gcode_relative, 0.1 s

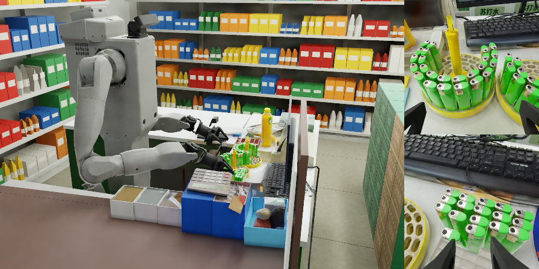R 563 -40 86, 81 32 -48, 37 -93 1, 33. L 445 238 119, 93 -1 -36, -2 -100 -2, 89. Camera 1004 -1660 877, -32 88 -34, 94 34 0

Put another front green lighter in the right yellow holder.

T1 G91 G1 X1.8 Y0.5 Z-0.8 A0.0 B0.0 C0.0 S34.4
